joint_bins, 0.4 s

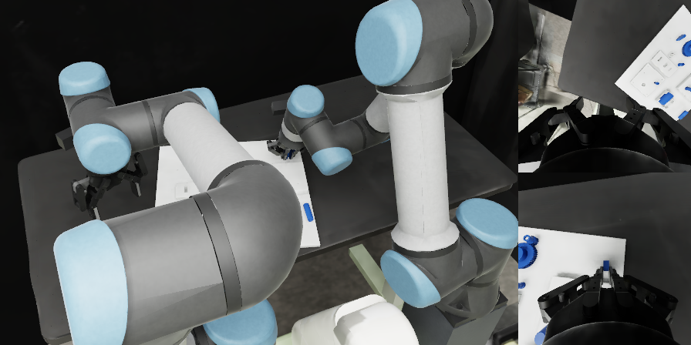R joints -174 -68 132 -178 -98 16, 513 -96 36, 43 -9 -90, -21 -98 0, 11. L joints -182 -109 126 -108 -90 -22, 342 370 209, 0 0 -100, 34 -94 0, 85. Camera -441 413 974, 67 -30 -68, -41 -91 0

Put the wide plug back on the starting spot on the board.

128 128 128 128 128 128 10 128 128 128 128 128 128 255
